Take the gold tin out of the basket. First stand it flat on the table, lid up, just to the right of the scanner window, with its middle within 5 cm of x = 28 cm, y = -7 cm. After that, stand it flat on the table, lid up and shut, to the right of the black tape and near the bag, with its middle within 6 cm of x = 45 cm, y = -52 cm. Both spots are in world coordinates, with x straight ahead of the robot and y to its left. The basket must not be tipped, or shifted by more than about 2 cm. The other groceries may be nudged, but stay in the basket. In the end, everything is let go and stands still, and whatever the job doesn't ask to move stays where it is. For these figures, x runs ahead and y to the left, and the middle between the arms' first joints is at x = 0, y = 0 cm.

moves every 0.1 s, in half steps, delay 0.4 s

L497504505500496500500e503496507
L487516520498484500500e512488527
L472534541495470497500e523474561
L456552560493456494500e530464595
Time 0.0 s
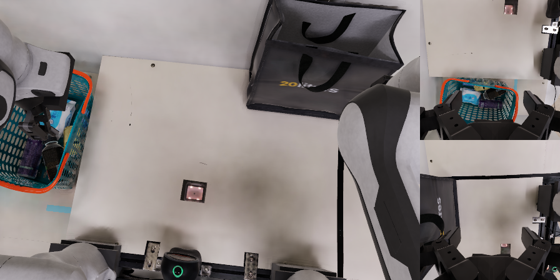C575 R567661296499600500486499401085e550577178 L422673312502600499491499400085e411586196

L441568571493444494500e527466619
L427584572491436494500e517472635
L413602569489430494500e500482649
L400616562490426492500e478496657
L395626548490424492500e457512648
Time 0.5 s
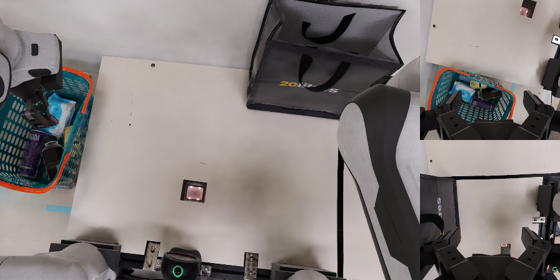C575 R567661296499600500486499401085e550577178 L414681321505600496519495402085e414582210

L395628530490426492500e442526635
L400626515489430494500e431536618
L413616503491438494500e428542595
L429598497493448492500e430540568
L450574495495460495500e446534548
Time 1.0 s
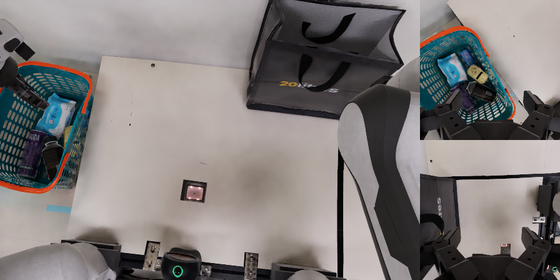C575 R567661296499600500486499401085e550577178 L389711334516599493576484437085e409580245

L478542499497476497500e468522526
L495512503500492500500e490506506
L502496502
L502496502
hold
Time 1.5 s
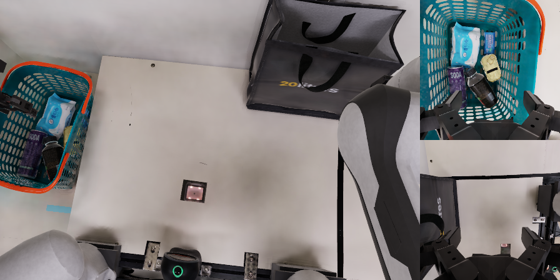C575 R567661296499600500486499401085e550577178 L370737333524597495595476481085e394589266

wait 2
L507530497498494498500
L511560494499490496500
L511570494501490496500
L511564498501490496495
L513556499501488494495
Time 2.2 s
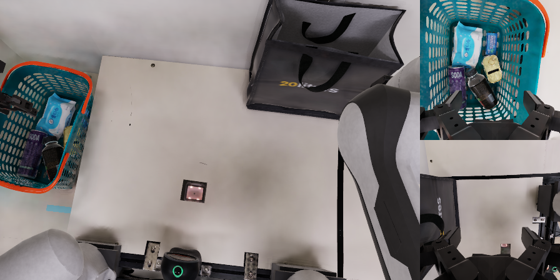C575 R567661296499600500486499401085e550577178 L370737334524597496596476484085e392591267

L511554498501490496500
L511564498503490497500
L512562501501490496500
L510556500501490496500
L509560498501490496495
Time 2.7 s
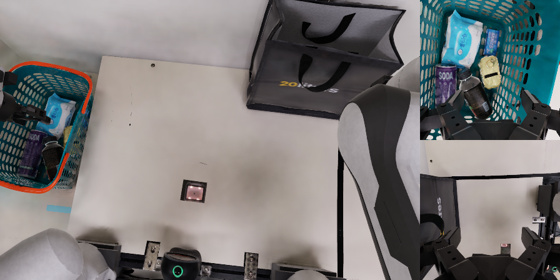C575 R567661296499600500486499401085e550577178 L373754331528596498596472494080e386598276

L510556500503490497495
L511556498501490496500
L506534501500494498500
L505522503503496497500
L503520503502496498500
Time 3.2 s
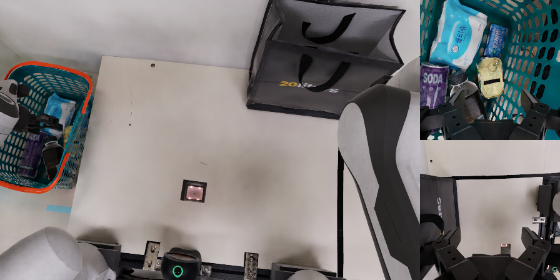C575 R567661296499600500486499401085e550577178 L376769330531595500595469503076e379608283

L504530499500496498500
L504528501500496498500
L505516505
L502512502502496498500
L502514500
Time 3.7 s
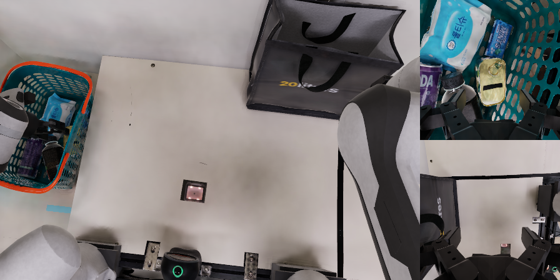C575 R567661296499600500486499401085e550577178 L378778329533594502594467508075e373616286

L502516502
L503516503500498500500
L503510503
L502504502
hold
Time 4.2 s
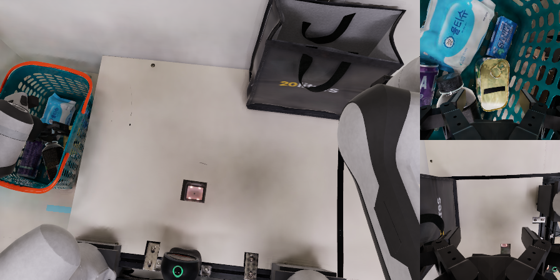C575 R567661296499600500486499401085e550577178 L379783329534594503593466511075e371620287

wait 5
L507526504
L515552507500498498500
L517560506
L512546501
L506524499
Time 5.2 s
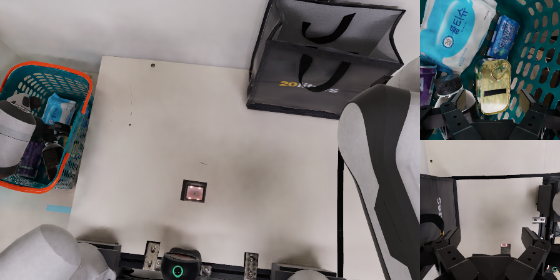C575 R567661296499600500486499401085e550577178 L379785329534594504593466512075e370623288

L505516503
L506518501
L504518501
L504512499500500500460
L504510499500500500460
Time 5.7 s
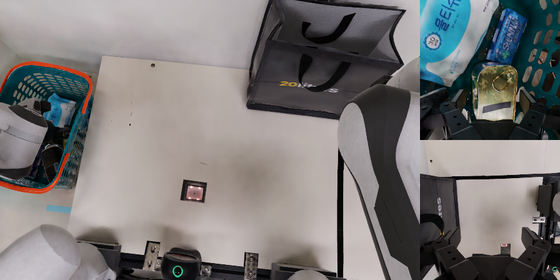C575 R567661296499600500486499401085e550577178 L383795330535594504593465512075e367632291

L503506497500500502460
L500500502500500500460
L500498498500500500460
L500498498500500500460
L500498498500500500460
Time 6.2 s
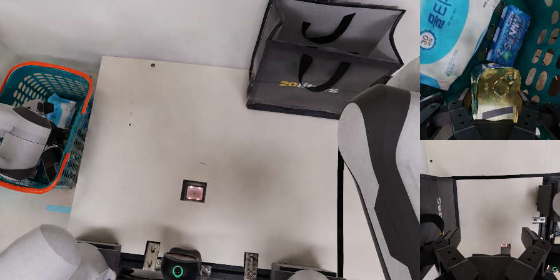C575 R567661296499600500486499401085e550577178 L384797330535594504593465512059e367635292

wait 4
L500480500
L500462500
L498426500
L496406499
L496436499
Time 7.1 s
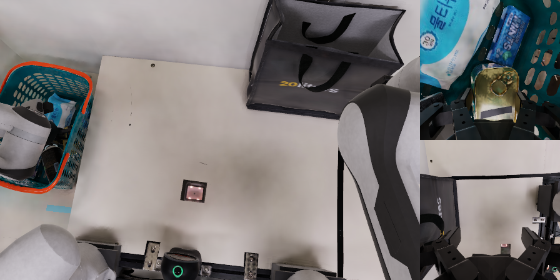C575 R567661296499600500486499401085e550577178 L383797330534594505593465512056e367633291

L500480498
L502516498
L500512500
L497498505
hold
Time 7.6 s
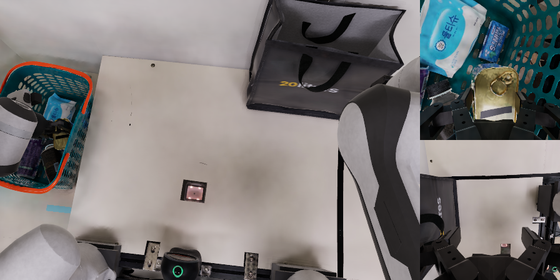C575 R567661296499600500486499401085e550577178 L382780330534594505593465512056e372618286

L503504497
L500504498
hold
hold
hold
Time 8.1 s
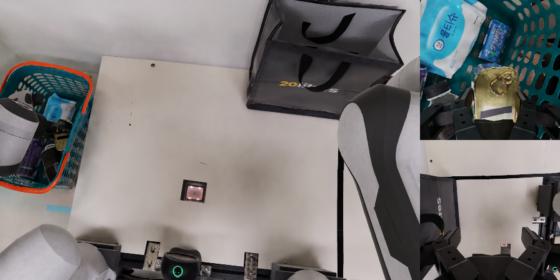C575 R567661296499600500486499401085e550577178 L383782330535594505593465512056e371620287

hold
L500470500
L498440500
L498420498
L501422496498502502490
L501434496
L500434498
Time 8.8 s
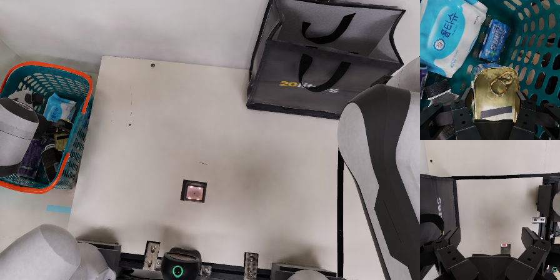C575 R567661296499600500486499401085e550577178 L382779331534594505593465513056e372618286

L498428498
L497428493
L501430496500500502490
L511432494
L521434490
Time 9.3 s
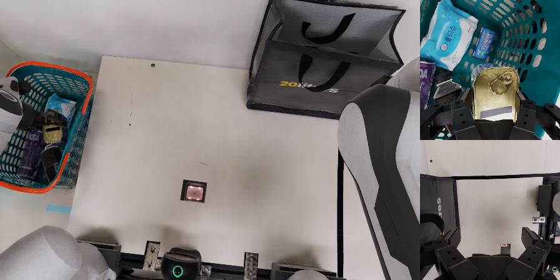C575 R567661296499600500486499401085e550577178 L382760331534594504593466512056e382602278

L523436489
L538450484500510502490
L556464480500522502490
L558478480500522500490
L553488481500518500490
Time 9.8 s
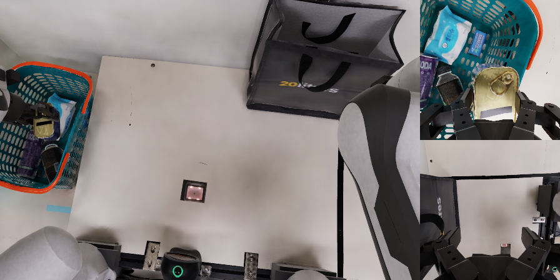C575 R567661296499600500486499401085e550577178 L384742330533594504594467512056e393590267

L556498478502520498490
L567506476500520500490
L568506480502518500490
L564504481502518500490
L562506479502518500490
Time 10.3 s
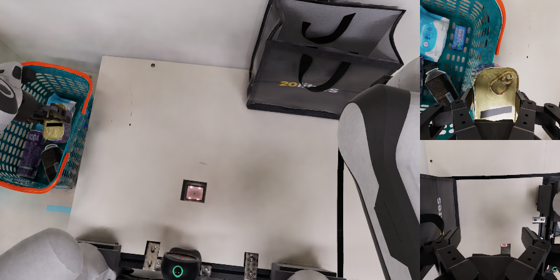C575 R567661296499600500486499401085e550577178 L397736325532595498595468496056e402585260

L564506477500518500490
L564506479500520500490
L562506481500520498490
L562506479502518500490
L564508477502518500490
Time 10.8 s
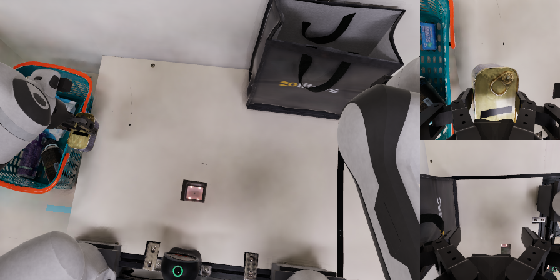C575 R567661296499600500486499401085e550577178 L415737320531595492592468479056e407584259

L566508480502518500490
L565506482500518498490
L564508481500518498490
L562508479500518500490
R498520498500496500500 L564508479500518500490
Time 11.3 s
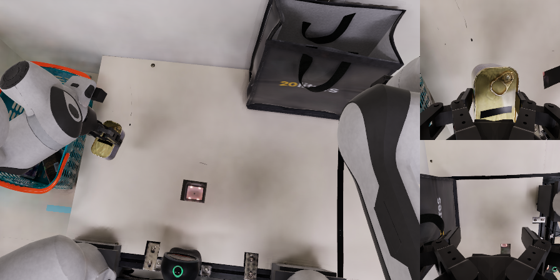C575 R567661296499600500486499401085e550577178 L432739314529595487587468462056e412584260

R499538496500492500500 L564508479500520500490
R499550494500490500500 L562508481500518500490
R501548496500490500500 L563508483502518500490
R501544496500490500500 L564508481500518500490
R499544496502490500500 L564508481500518500490
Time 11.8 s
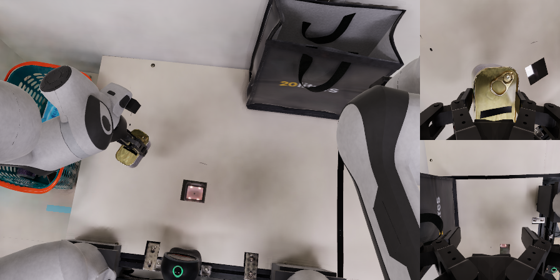C575 R567663296499600499488499401085e550577179 L448741309527595481578467447056e416585262

R499546496502492498500 L565510482500518500490
R499546494500492498500 L565508482500518500490
R499546494500490500500 L564508481500518500490
R500544498500490500500 L563508483500518500490
R501544496500490500500 L563508483500520500490
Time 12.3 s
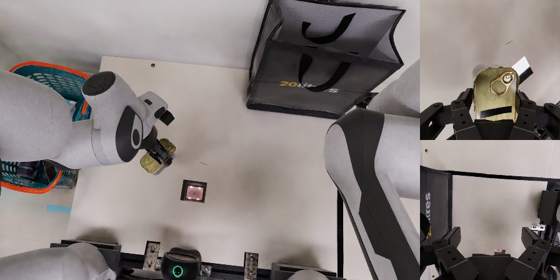C575 R566675294499600499497499400085e551576180 L465743303523595477568468434056e420587266

R499546496500490500500 L564510481500520500490
R499546496502490500500 L564508481500518500490
R501546496502490500500 L562508481500518500490
R499544494500492500500 L563508483500518500490
R499546496500492500500 L563510483500520500490
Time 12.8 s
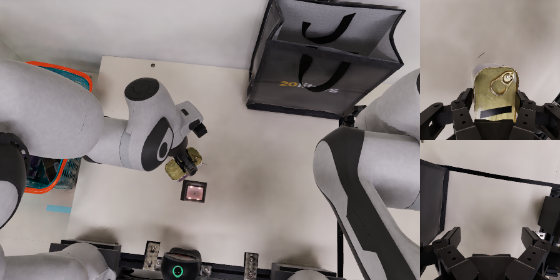C575 R566686292499600499506499400085e553575184 L482745298519595473555468423056e426590271

R499546496500490498500 L563512483500520500490
R499546496500490500500 L561514483500518500490
R499552494500488500500 L554530485500516500490
R501556496502488500500 L544544487500514502490
R501542496502492500500 L526538495500508502490
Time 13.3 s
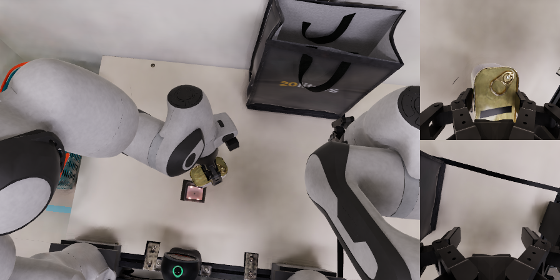C575 R566698291499600499514499401085e554572191 L499747292514595471540468414056e434595276

R499538496500492500500 L514526501
R498532498500492500500 L503516505
R499540496500492500500 L502522500
R500524498 L504516499
R500516500 L504510501
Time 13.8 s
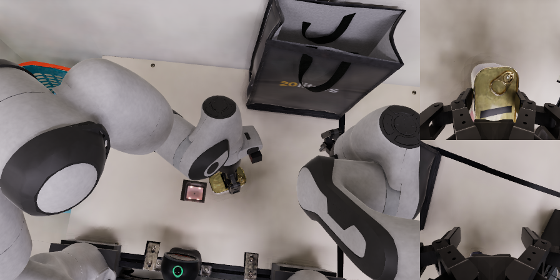C575 R565710289499600500523500403085e556570202 L510755289510595469530468410056e443603281

R500514500500496500500 L502506502
R500522498 L500512500
R500516498500496500500 L502510500
R500512498 L502508502
R498512498500496498500 L502506502
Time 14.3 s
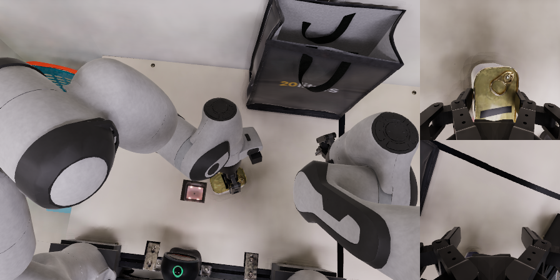C575 R565716288499600499528500404085e557569210 L510759289510595469530468410056e445606283

R500516498 L500510500
R500518498500498500500 L502512498
R500510500 L502506500
hold
hold
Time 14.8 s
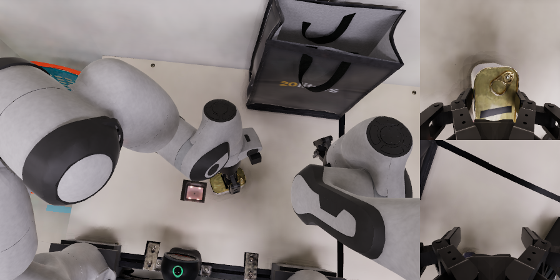C575 R565720288500600499531499405085e557569215 L510761289509595469530468410056e446607284

hold
L500498502500500498522
L500496502500500498522
L500494502498500500522
L498494500498500500515
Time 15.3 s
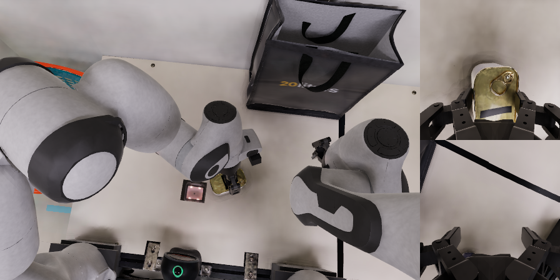C575 R565722287500600499531499405085e557569218 L510763289510595469530468410056e446608285

L499484504500500500505
L498472508
L494444517
L491424523
L488416526498500500507
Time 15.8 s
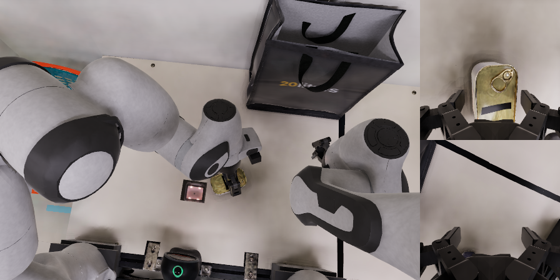C575 R565722287500600499531499405085e558569218 L510761290510595469530468410078e445607284

L489420522498500500507
L496456509498500500505
L498488500
L501510494
L502508498
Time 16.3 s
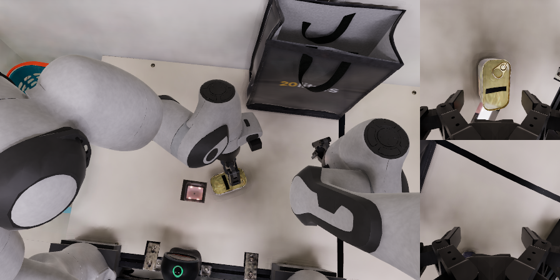C575 R565722287500600499531499405085e558569218 L509745295510595470530469410083e439598277

hold
hold
hold
hold
R471508500 L474492507
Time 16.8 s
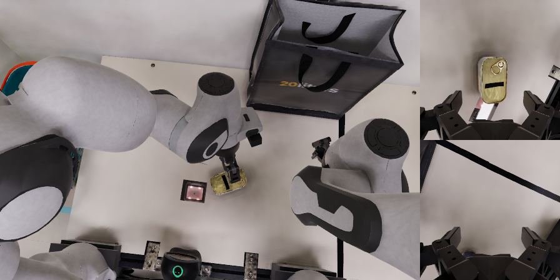C575 R565722287500600499531499405085e557569219 L508742296510595469530468410085e436595274

R442516502 L448482513
R430520501 L435478516
R436522502 L442478514
R440520503502500500500 L446480511
R438518505 L444480510
R434520504 L440478513
R436520504 L444480512
R436520502 L446482513
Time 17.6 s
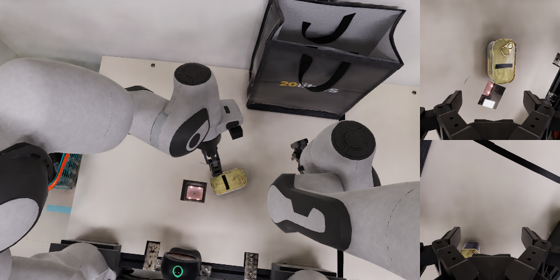C575 R552725288500600499532499405085e555570224 L496738300510595469530468410085e431590269

R438522503500498500500 L444480514
R438524505 L442480512
R439526505 L442480512
R440532503 L442482514
R446534502 L444482512
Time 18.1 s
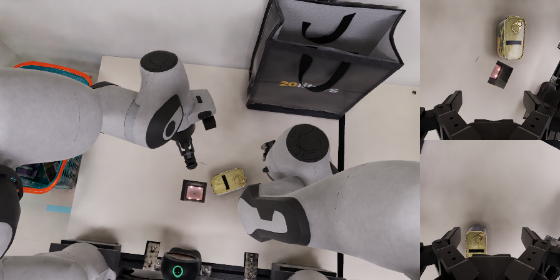C575 R535730288500600499532500405085e549572234 L481732304510595469530468410085e426585262

R450536503 L448482513
R469524503 L468488505
R478518505 L476492505
R481518504 L476494505
R475524501 L470490508
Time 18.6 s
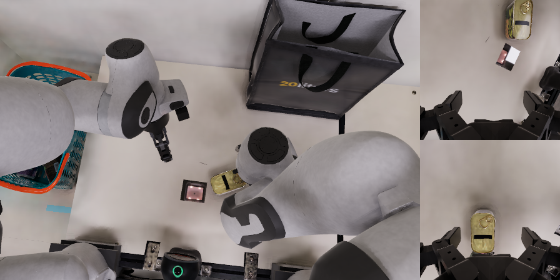C575 R520737289500600499533499406085e543576245 L466728308510595469530468410085e423582255

R479520502 L474492505
R487514503 L484494500
R489510502 L485496501
R486512499 L485496503
R486512499 L485496503
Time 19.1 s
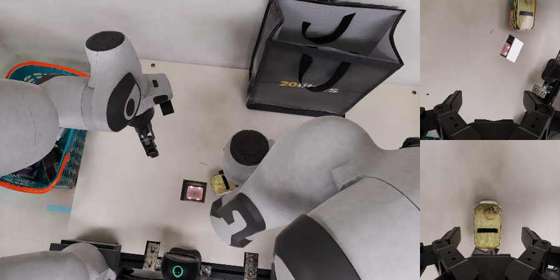C575 R514743289500600499533499406085e537580251 L459725310510595469530468410085e422581251

R487512501 L483496502
R491510502 L487496501
R496506501 L492498500
hold
hold
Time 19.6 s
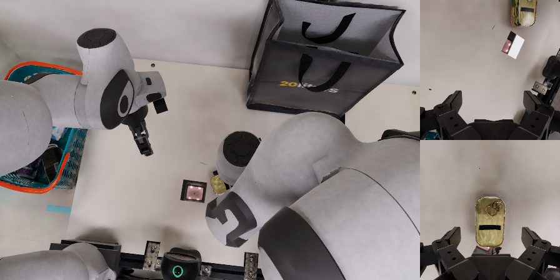C575 R511745289500600499533499406085e534582253 L456724310510595469530468410085e422581250

hold
hold
hold
hold
hold
hold
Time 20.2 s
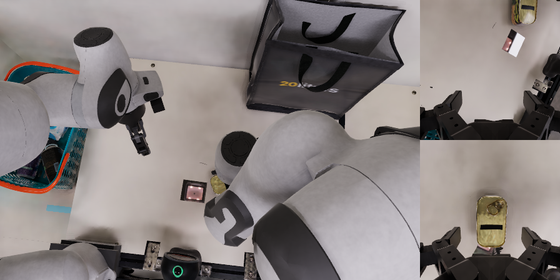C575 R510746290500600499533499406085e533583255 L455724311510595469529468410085e422581249

R496528499500500500493
R495558497500498500493
R496566499
R499550506
R500524508
R499520504
